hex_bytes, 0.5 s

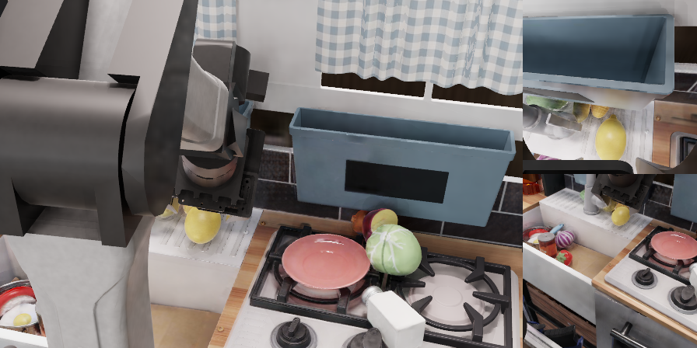R -69 497 646, -8 70 71, 98 18 -7, 58. Camera 562, 0 57 82, 100 0 0

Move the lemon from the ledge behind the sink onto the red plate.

7BD8199707FF8AC7FD388
